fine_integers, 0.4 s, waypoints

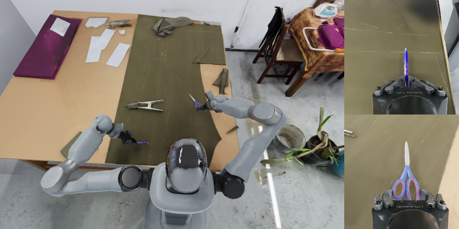R 599 -133 56, 41 28 -87, 56 -83 0, 66. L 292 298 63, 2 -50 -87, -100 -3 0, 10. Camera -182 39 1267, 51 2 -86, 5 -100 1
59892,-13314,5599,-27689,-8412,-7420,6572,29155,29839,6339,19579,-19031,5257,978

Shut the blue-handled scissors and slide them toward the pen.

57339,-8103,5014,-25663,-12100,-6799,2408,33979,25805,6737,19565,-19031,5221,0
